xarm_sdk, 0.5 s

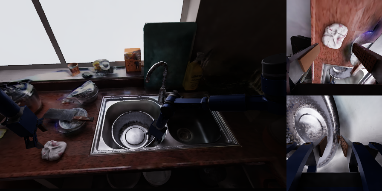R 446 -52 -105, 11 17 -98, -55 -81 -20, 33. L 330 446 117, 5 0 -100, 96 28 5, 74. Base. Camera 17 -2 670, 73 0 -68, 0 -100 -1
right.set_servo_cartesian([445.7, -51.5, -104.7, -168.3, 0.1, -34.2])
right.set_gripper_position(368)
left.set_servo_cartesian([329.8, 445.9, 117.0, 177.1, 0.8, 106.0])
left.set_gripper_position(836)
base.move(0.0, 0.0, 0.0)

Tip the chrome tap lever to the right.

right.set_servo_cartesian([443.5, -55.6, -78.8, -168.3, 0.1, -34.1])
right.set_gripper_position(382)
left.set_servo_cartesian([329.9, 445.9, 116.9, 177.1, 0.8, 106.0])
left.set_gripper_position(850)
